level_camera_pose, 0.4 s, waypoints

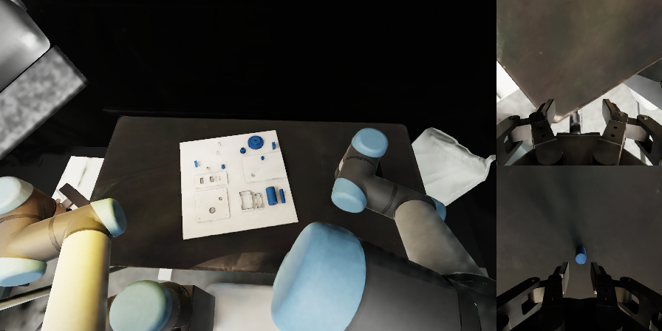R 277 816 357, 0 100 -1, -5 -1 -100, 28. L -464 751 203, 0 100 0, 80 0 -59, 58. Camera 894, -1 87 49, 100 2 0
R569704339500600499495499400028 L384688301500600500580500441058

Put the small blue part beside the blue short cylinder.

R529703354500600499451499413028
